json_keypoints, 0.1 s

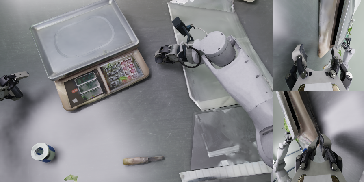R 641 -114 54, 40 67 -62, -11 -64 -76, 0. L 576 362 80, 54 -58 -61, 26 -58 77, 86. Camera 198 15 798, 38 -5 -92, -12 -99 0
{"right": {"points": [592.2, -194.2, 127.9, 641.8, -107.2, 61.1, 639.6, -119.9, 45.9]}, "left": {"points": [511.3, 431.7, 153.3, 589.7, 331.9, 120.4, 562.2, 393.0, 38.9]}}

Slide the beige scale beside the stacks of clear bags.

{"right": {"points": [603.5, -189.8, 125.4, 656.2, -103.8, 59.6, 652.9, -116.0, 44.1]}, "left": {"points": [525.5, 431.6, 146.2, 609.5, 335.8, 115.0, 575.2, 391.4, 31.6]}}
